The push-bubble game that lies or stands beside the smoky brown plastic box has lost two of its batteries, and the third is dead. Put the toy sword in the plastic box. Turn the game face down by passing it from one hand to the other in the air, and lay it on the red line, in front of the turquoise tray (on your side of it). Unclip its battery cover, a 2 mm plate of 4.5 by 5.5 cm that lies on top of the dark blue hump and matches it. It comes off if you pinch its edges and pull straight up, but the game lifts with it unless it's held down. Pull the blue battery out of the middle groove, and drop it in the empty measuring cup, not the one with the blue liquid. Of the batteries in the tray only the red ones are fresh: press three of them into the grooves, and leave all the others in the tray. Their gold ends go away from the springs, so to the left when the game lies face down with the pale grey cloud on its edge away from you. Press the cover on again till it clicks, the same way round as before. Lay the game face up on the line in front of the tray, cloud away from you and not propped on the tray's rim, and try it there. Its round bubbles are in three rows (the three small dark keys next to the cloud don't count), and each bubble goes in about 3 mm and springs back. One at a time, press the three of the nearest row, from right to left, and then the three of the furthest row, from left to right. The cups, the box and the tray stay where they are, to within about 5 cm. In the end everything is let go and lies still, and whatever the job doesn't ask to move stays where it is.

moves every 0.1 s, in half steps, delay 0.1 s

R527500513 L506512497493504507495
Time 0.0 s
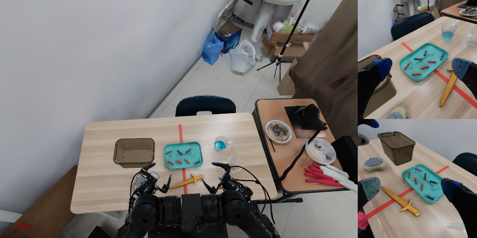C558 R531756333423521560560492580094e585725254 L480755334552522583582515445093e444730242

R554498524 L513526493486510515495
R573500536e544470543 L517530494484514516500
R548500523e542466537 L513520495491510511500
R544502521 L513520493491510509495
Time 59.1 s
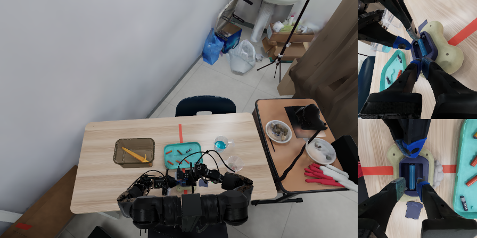C558 R508799330470595500496499600016e572737308 L500801328594532513483575436000e440742291

L489520489495500510500
L489520489495500510500
L489520489495502508500
L489520489495502508500
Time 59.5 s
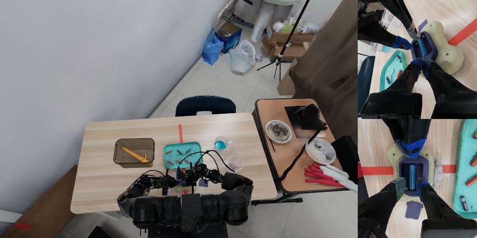C558 R508799330470595500496499600016e572737308 L500801328594532512483575436000e440742291

L489520489497500508500
L491520489497500510500
L489520489495500510500
L489520489495500510500
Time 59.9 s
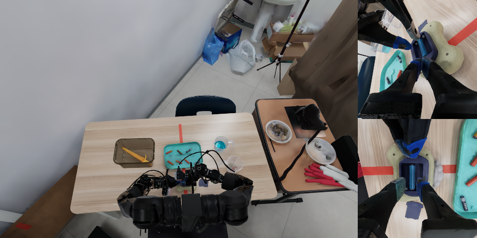C558 R508799330470595500496499600016e572737308 L500801328594532512483575436000e440742291

L489520489495500508500
R500506498498500500500 L489520489495500508500
R498512498 L489520489495500508500
R496514498 L491520489495500510500
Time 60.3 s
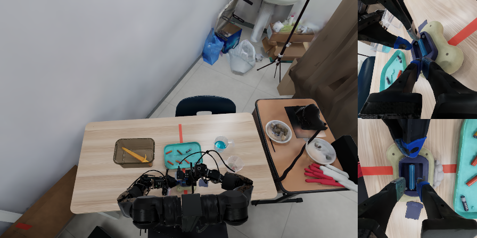C558 R508800330470595500497499600016e572737308 L500801328594531512483575436000e440742291

R494510495498502502500 L489520489495500510500
R496512498 L489520489495500510500
R496516498 L489520489495500508500
R502514496 L489520489495500508500
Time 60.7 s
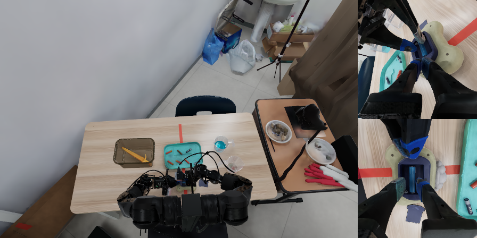C558 R508802330469595500498500600016e571738307 L500801328594532512483575436000e440742291

R507512495 L489520489495500508500
R507508495498498498484e499508488 L489520489495500510500
R507506495498498498485e499508490 L489520489495500510500
R507506495498500498489 L489520489497500510500
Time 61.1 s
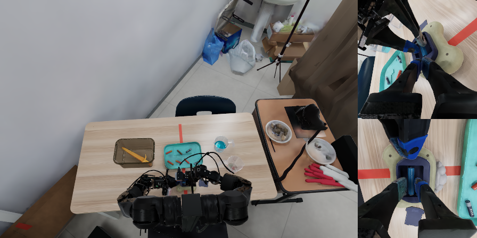C558 R508803330468595500498500600009e571739306 L500801328594532512483575436000e440742291

R506506497498500498491 L489520489497500508500
R504506496498500498491 L489520489495500508500
R504506496500500498491 L489520489495500508500
R504498500 L489520489495500508500
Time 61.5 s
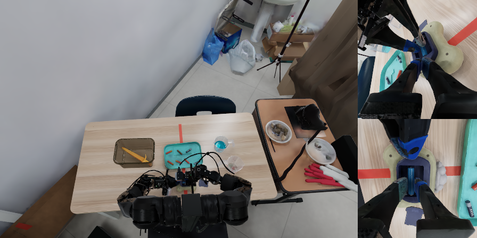C558 R508803330468595499498500600009e571739306 L500801328594532512483575436000e440742291

R502490502500502498491 L489520489495500508500
R498484502 L489520489495500510500
R500484502 L491520489495500510500
R500466504 L491520489495500510500
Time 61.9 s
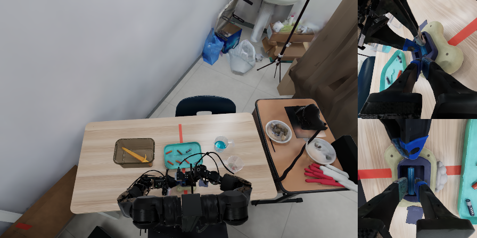C558 R508802329469595499499500600009e571739306 L500801328594532512483575436000e440742291

R500448504 L489520489495500510500
R499460508 L489520489495500508500
R497480510 L489520489495500508500
R501494506 L491520489495500508500
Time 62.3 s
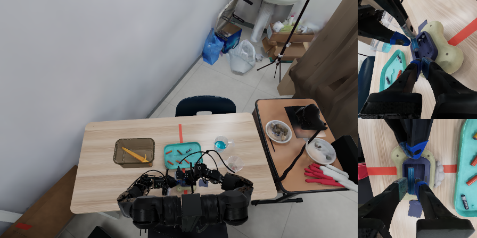C558 R508796329470595499498501600009e572738307 L500801328594532512483575436000e440742291

R502494504 L491520489495500510500
R500494504 L491520489495500510500
R500494504 L489520489495500510500
R500494504 L489520489497500508500
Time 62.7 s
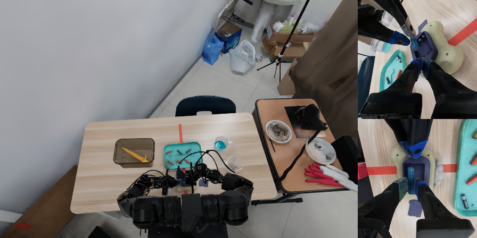C558 R508796329469595499498501600009e572738307 L500801328594532512483575436000e440742291

R500496504 L489520489497500508500
L489520489495500508500
L491520489495500510500
L491520489495500510500
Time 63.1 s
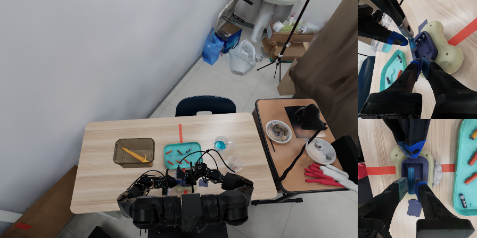C558 R508796329469595499498500600009e572738307 L500801328594532513483575436000e440742291

L489520489495500510500
L489520489495500508500
L489520489495500508500
R527492507498516500491 L491500493495498508500
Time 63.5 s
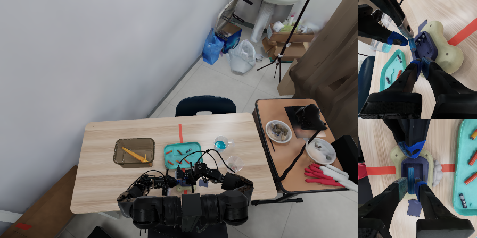C558 R508796330469595499498500600009e573737306 L500801328594532513483575436000e439741290

R555482516498532498491 L492478497495498510500
R551488515498524496491 L492480497497498506500
R545488509498522498491 L501474506496490498500
R551482513498530500491 L505474511488482495500
